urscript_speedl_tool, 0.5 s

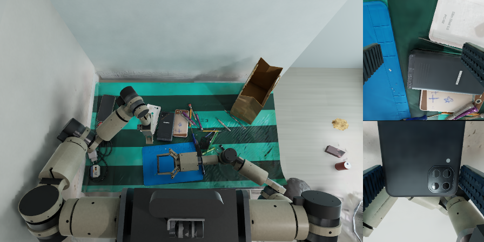R -101 1070 127, -99 -8 -10, 10 0 -100, 72. L -144 1141 295, 0 100 0, -2 0 100, 76. Camera 1226, 1 95 30, 100 -1 0

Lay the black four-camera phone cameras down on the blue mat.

speedl(in_tool([0.030, -0.001, -0.027, 0.00, 0.00, 0.00]), a=5) # right
rq_move(52) # right
speedl(in_tool([-0.023, -0.032, 0.004, 0.00, 0.00, -0.01]), a=5) # left
rq_move(0) # left
